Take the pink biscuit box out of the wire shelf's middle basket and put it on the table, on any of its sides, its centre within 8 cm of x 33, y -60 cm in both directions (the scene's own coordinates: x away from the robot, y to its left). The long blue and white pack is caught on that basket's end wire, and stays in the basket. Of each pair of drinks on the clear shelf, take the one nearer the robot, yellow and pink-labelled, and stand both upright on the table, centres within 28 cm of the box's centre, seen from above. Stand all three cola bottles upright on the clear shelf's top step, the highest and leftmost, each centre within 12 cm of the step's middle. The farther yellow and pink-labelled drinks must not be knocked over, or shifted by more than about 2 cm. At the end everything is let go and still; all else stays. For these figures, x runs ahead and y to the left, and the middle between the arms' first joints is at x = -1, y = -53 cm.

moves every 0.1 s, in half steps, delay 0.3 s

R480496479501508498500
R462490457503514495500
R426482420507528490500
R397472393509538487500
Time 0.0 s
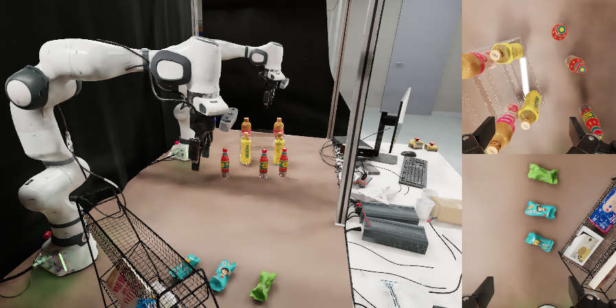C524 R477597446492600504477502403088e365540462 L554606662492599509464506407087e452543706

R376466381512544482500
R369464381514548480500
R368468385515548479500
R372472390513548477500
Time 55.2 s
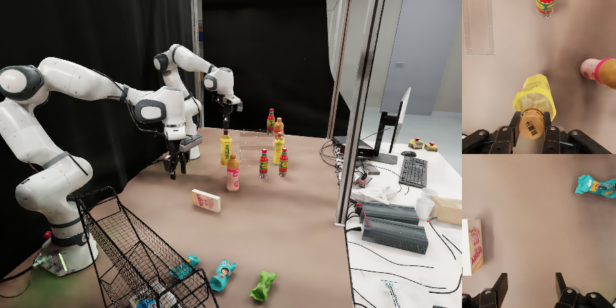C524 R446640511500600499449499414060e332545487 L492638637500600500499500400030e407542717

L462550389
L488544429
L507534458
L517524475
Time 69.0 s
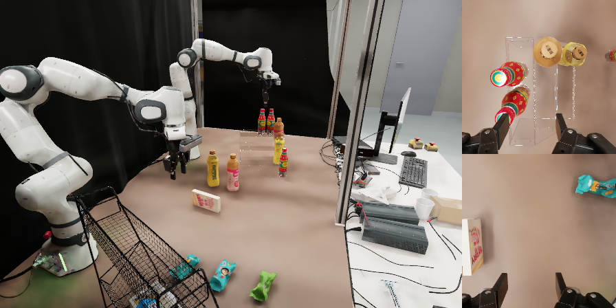C524 R446640511500600499449499414060e332545487 L558615707504600500497501400059e436539714

L574584342499494504500
L576582344502494504500
L577582346503496502500
L577582346504496501500
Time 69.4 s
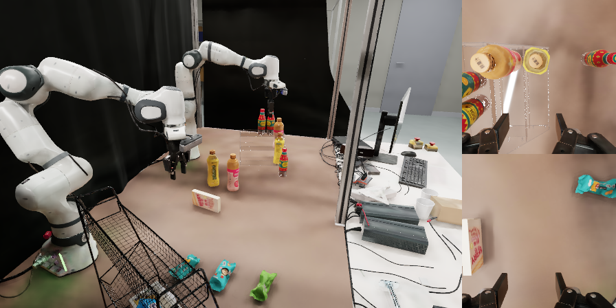C524 R446640511500600499449499414060e332545487 L563626681501600499496499400059e447541711

L577586349504496501500
L576588354504496501500
L569582382504494501500
L560574410504494501500
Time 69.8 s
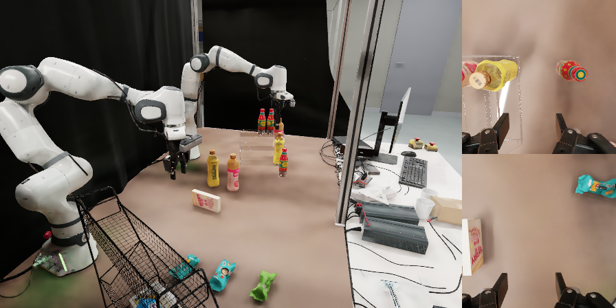C524 R446640511500600499449499414060e332545487 L571638658500600498496498400059e461547706

L547550450504494501500
L537528477506496499500
L529510493506496499500
L523502499506496499500
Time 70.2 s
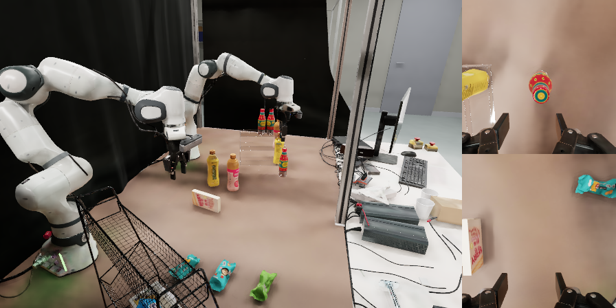C524 R446640511500600499449499414060e332545487 L576650640499600498496498400059e474554699

L517502500506496499500
L513506502507496500500
L511508502507496500500
L511510502507496500500
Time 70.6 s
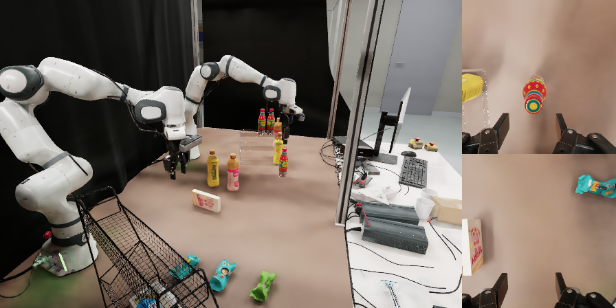C524 R446640511500600499449499414060e332545487 L579651638500600497497497400059e477557698

L511510502506496502500
L509510501506496502500
L509510501506496502500
L509510501506496502500
L509510501506496502500
L509510501506496502500
L509508501506496502500
L504506501506498502500
hold
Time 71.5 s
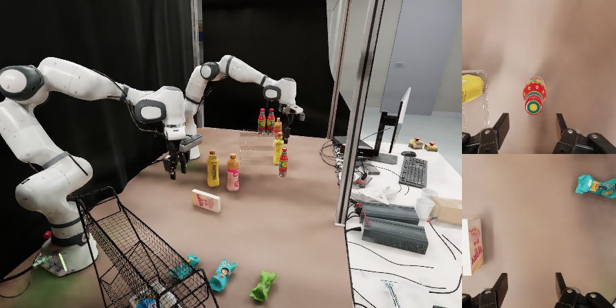C524 R446640511500600499449499414060e332545487 L580651638500600498497498400059e477557698

hold
L499498504
L498496506
L498498506
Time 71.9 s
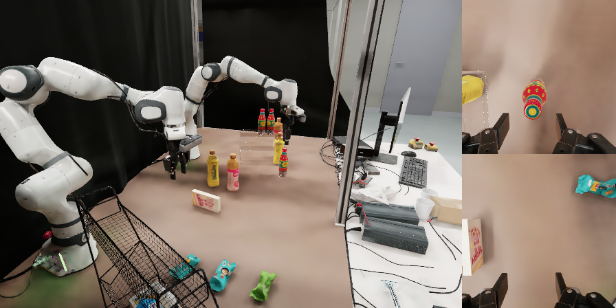C524 R446640511500600499449499414060e332545487 L581653637500600499498499400059e479559697

L499498504
hold
hold
L499528502
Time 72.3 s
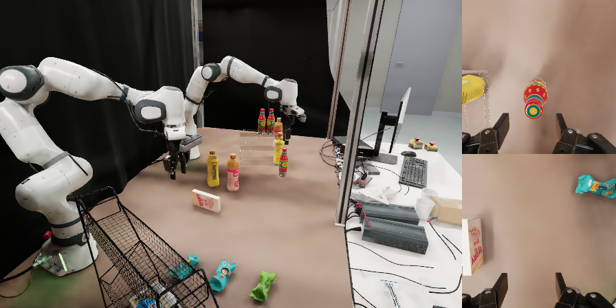C524 R446640511500600499449499414060e332545487 L581652638500600500498500400059e479559697

L498554503
L497574501
L498586499
L501566498498500496460
L500540500498500496460
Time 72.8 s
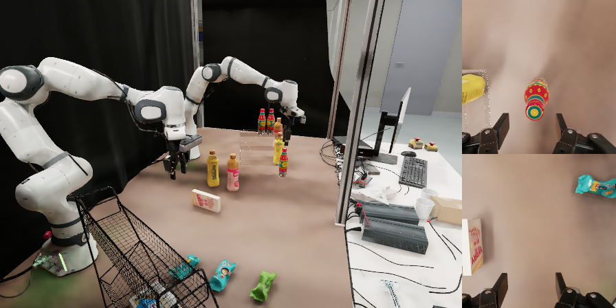C524 R446640511500600499449499414060e332545487 L580655638499600501498501400059e480560697

L502514501496500495460
L502500501497500493460
L502498501497500493465
L499498502497500493473
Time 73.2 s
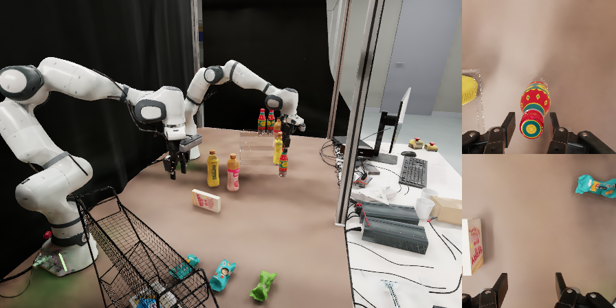C524 R446640511500600499449499414060e332545487 L580665638497600501498501400040e482562696

L492470512499500494473
L485442521499500494473
L466406557
L440378590
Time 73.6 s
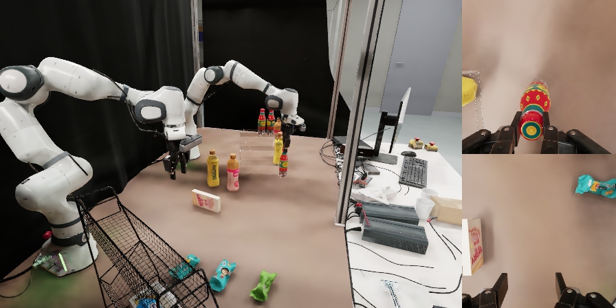C524 R446640511500600499449499414060e332545487 L581665638498600501498501400027e482562696

L415368624
L396370644
L383382653
L376396655
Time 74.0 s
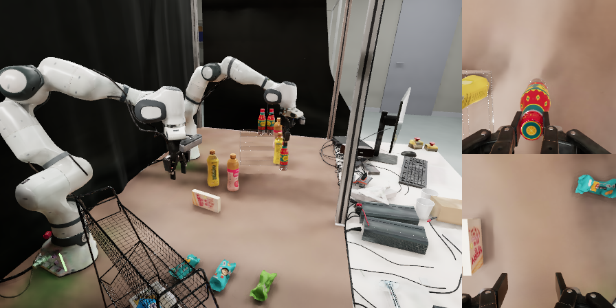C524 R446640511500600499449499414060e332545487 L580654643500600502500502400027e476557699

L373408653
L373416650494504501490
L375422650494504501490
L378426649496504499490
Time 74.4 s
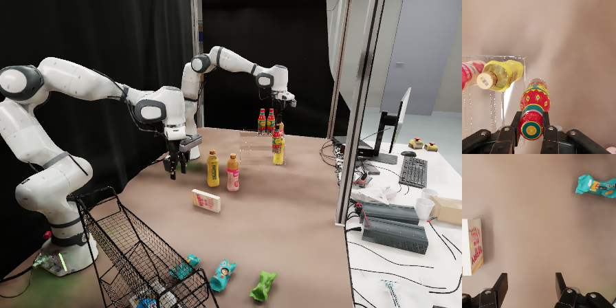C524 R446640511500600499449499414060e332545487 L569635665500600502500502400027e459546707

L381434651494504498490
L384440651494504498490
L393458652494504498490
L403474652494504498490
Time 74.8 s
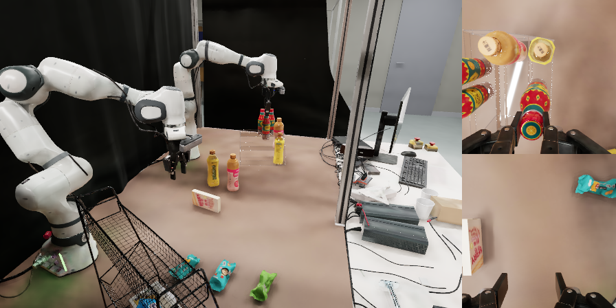C524 R446640511500600499449499414060e332545487 L556621689499600503500503400027e439540713

L427500624494506498490
L446520599497506498490
L464526556498506499490
L480524522499506497490
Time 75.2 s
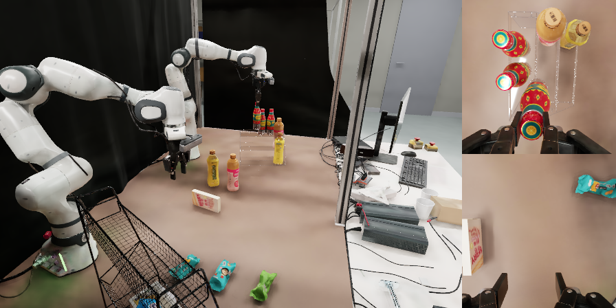C524 R446640511500600499449499414060e332545487 L543612713499600502501502400027e424539716

L489516502499506497490
L494512498501506496490
L494508498501506496490
L494508498501506496490
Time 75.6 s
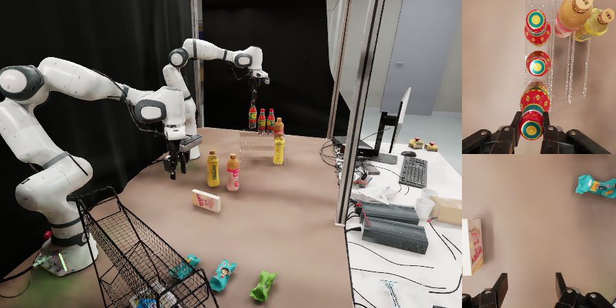C524 R446640511500600499449499414060e332545487 L539614723498600500501500400027e420539717

L494508498501506496490
L494508498501506496490
L494508498499506494490
L496508499499504494490
L497504498501504496490
hold
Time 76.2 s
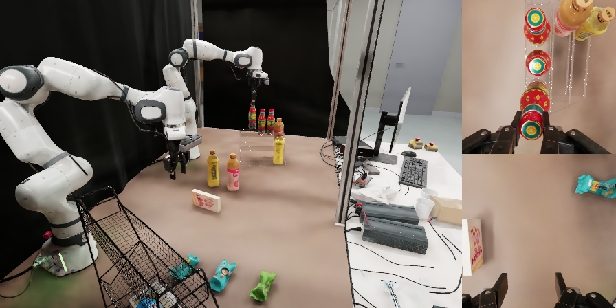C524 R446640511500600499449499414060e332545487 L538615723497600500500500400027e420539717

hold
hold
hold
hold
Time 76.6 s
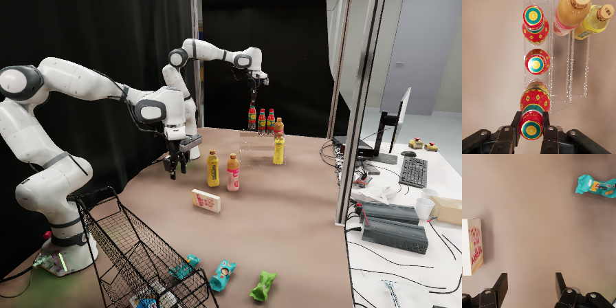C524 R446640511500600499449499414060e332545487 L538615723498600500499500400027e419539717

hold
hold
L502520504
L508540503
L506556502
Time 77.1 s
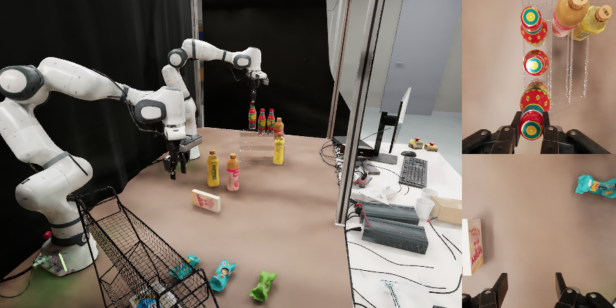C524 R446640511500600499449499414060e332545487 L538615722499600500498500400027e418539717

L504562501
L504554501
L507544500
L507528500
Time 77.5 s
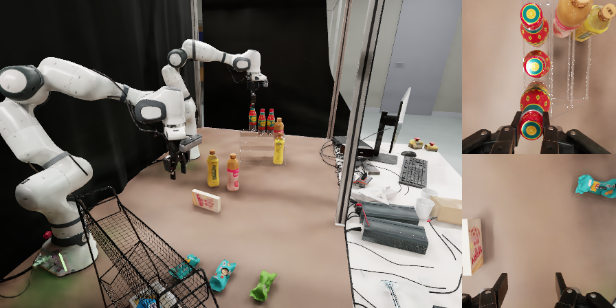C524 R446640511500600499449499414060e332545487 L538620723500600500498500400027e418539717

L509516501
L509508501500498500533
L509504501500498500533
L506502502499498502533
